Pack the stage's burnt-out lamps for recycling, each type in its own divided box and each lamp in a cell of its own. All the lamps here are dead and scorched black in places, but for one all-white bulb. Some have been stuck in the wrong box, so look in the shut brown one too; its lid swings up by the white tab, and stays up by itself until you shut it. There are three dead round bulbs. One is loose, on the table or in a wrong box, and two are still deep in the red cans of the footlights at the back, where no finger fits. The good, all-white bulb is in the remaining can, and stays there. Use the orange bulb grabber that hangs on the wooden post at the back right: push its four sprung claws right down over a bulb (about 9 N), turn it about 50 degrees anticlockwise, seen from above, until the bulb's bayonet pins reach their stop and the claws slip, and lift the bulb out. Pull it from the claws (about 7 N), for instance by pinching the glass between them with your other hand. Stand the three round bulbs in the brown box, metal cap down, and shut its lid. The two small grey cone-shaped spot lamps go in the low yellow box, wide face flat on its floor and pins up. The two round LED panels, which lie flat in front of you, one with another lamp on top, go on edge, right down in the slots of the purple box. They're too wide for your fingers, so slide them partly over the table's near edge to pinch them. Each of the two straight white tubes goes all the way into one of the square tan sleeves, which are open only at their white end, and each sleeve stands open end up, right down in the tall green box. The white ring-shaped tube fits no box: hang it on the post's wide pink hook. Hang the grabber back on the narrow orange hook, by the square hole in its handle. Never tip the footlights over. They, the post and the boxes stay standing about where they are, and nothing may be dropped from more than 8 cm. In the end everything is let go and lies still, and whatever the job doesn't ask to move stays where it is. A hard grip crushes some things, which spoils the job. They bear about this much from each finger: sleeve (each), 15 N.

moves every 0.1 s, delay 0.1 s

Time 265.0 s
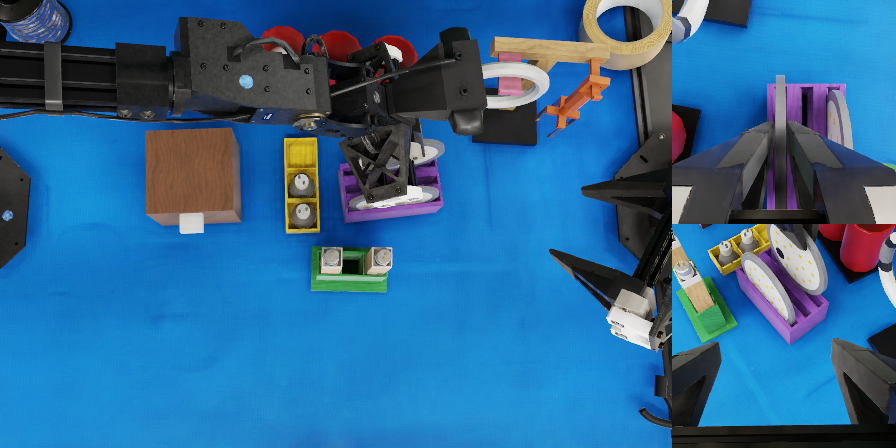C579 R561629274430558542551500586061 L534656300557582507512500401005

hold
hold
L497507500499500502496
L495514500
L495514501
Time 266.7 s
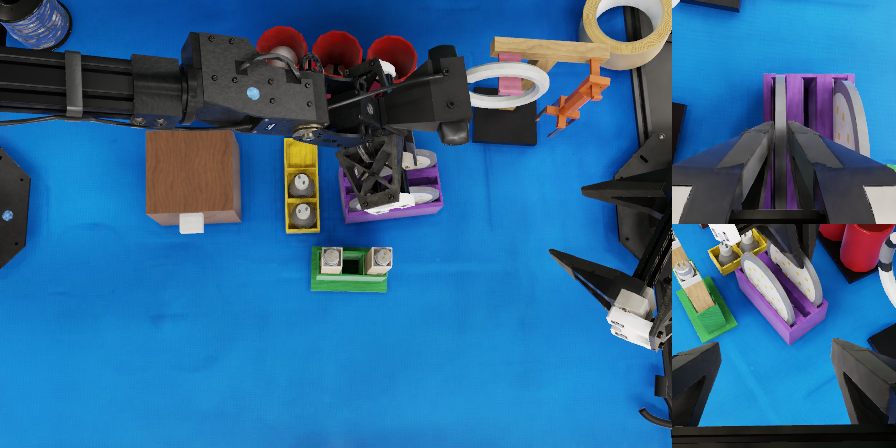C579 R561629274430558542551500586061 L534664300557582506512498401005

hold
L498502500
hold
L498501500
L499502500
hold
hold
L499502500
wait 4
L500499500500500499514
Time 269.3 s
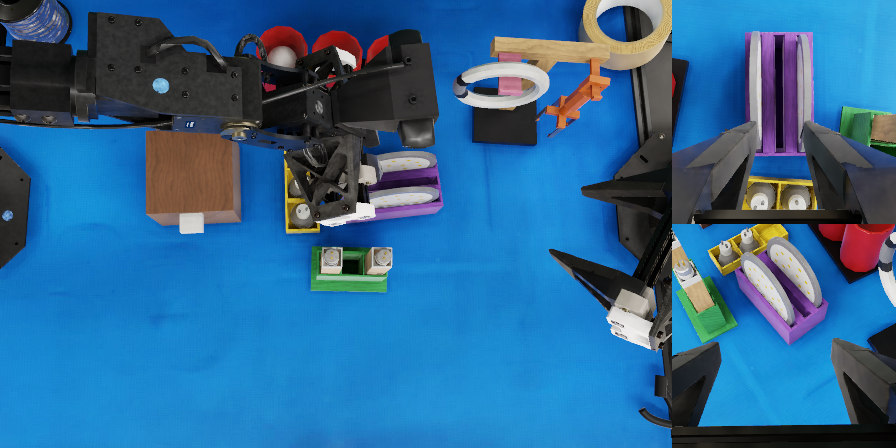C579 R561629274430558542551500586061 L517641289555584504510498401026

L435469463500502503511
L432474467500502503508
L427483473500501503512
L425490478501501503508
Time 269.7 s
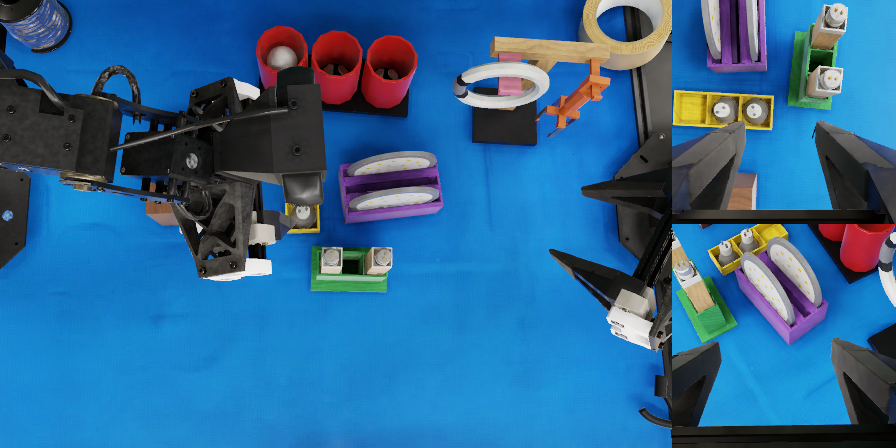C579 R561629274430558542551500586061 L490630276552585502509497400041

L423500486501500503512
L422508491502500503509
L429517497502499503512
L436523502502499503507
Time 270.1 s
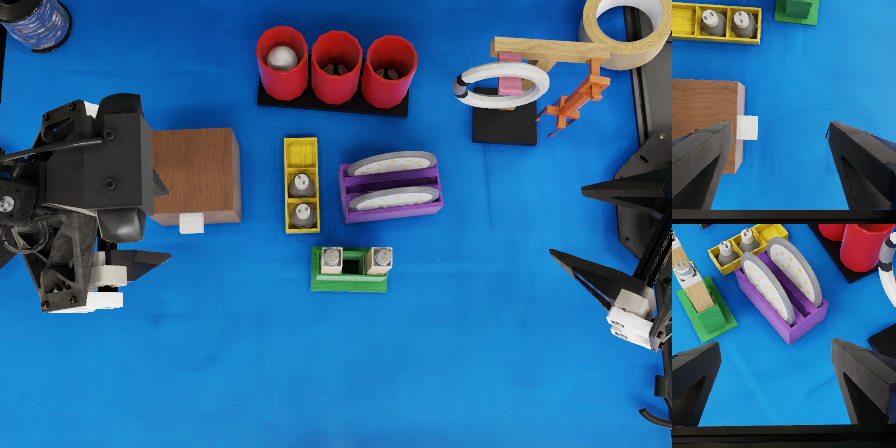C579 R561629274430558542551500586061 L467630272552586503509498400054

L452524504502501503507
L464523504502502502500
L481517503502500502500
L492511503502498502500
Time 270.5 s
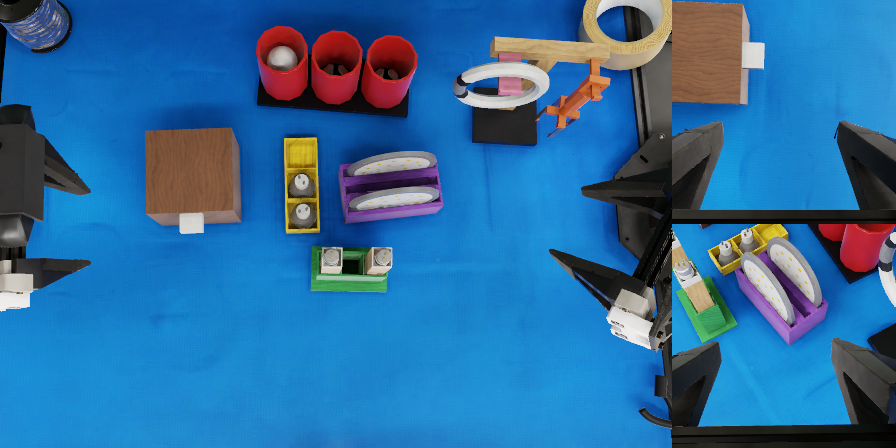C579 R561629274430558542551500586061 L453636273552585502508498400060

L499507503502498503500
L500507502502499503500
L500506501502499503500
L500506500502499503500
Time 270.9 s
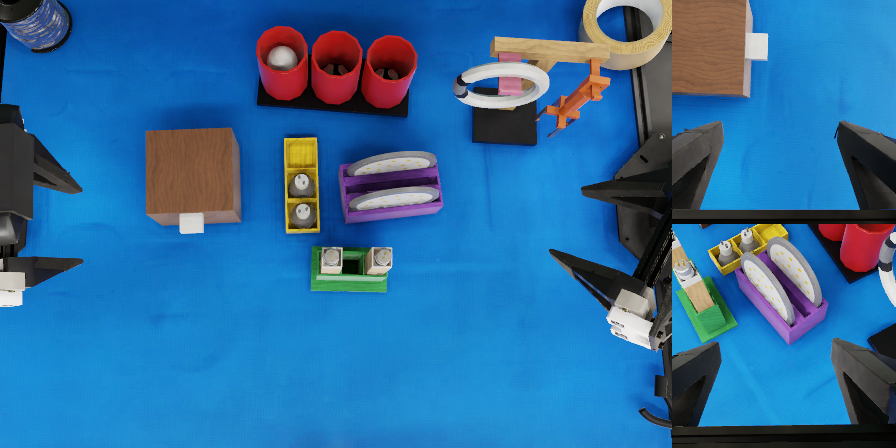C579 R561629274430558542551500586061 L452636274552586504509498400060

L501506500
L501505500
L501504500
L501503500
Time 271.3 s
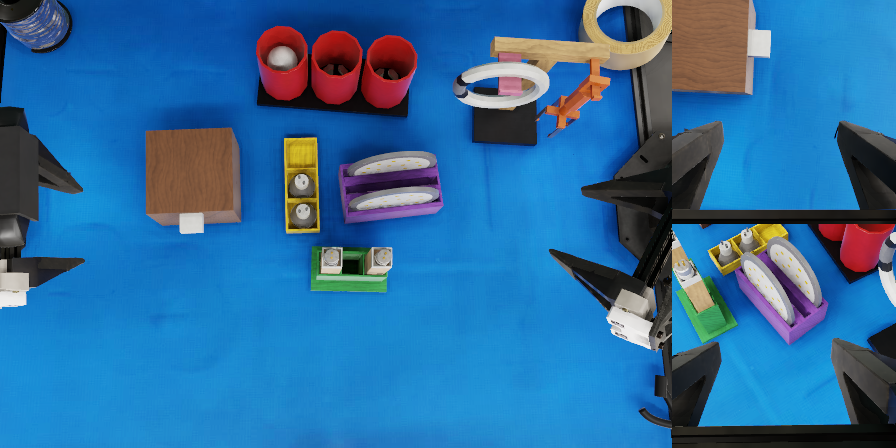C579 R561629274430558542551500586061 L452637274550586505510500401060

hold
hold
hold
hold
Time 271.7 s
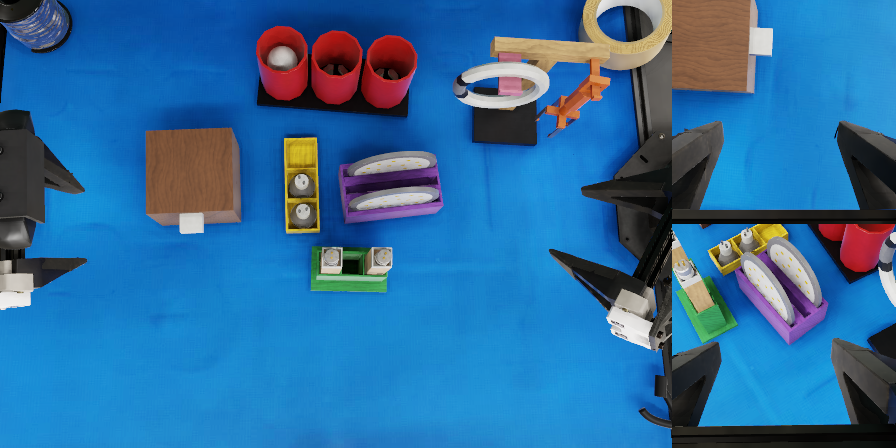C579 R561629274430558542551500586061 L452637274549587505510500401060

hold
hold
hold
hold
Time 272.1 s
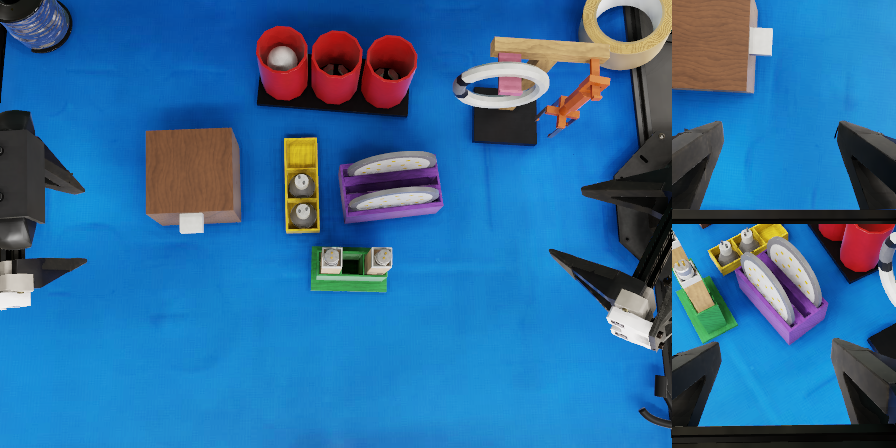C579 R561629274430558542551500586061 L452637274549587505510500401060

hold
hold
hold
hold
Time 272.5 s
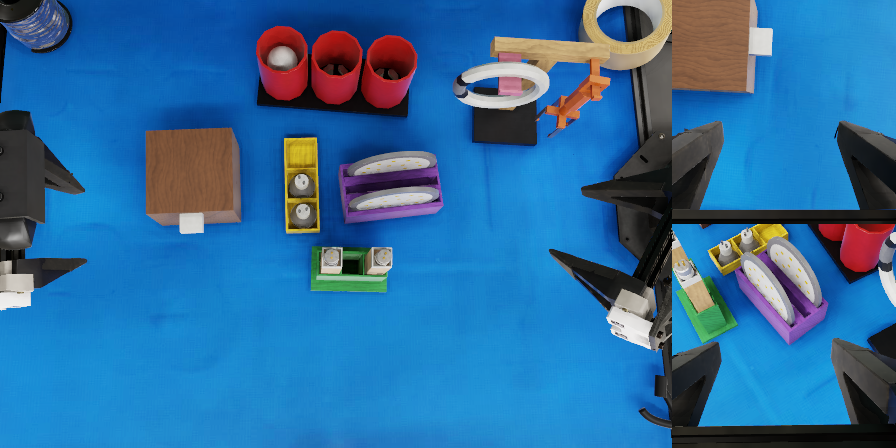C579 R561629274430558542551500586061 L452637274549587505510500401060

hold
hold
hold
hold
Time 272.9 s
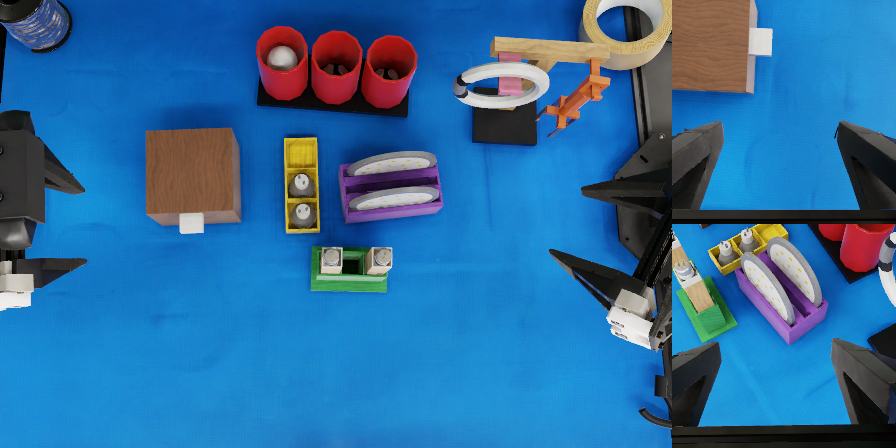C579 R561629274430558542551500586061 L452637274549587505510500401060

done
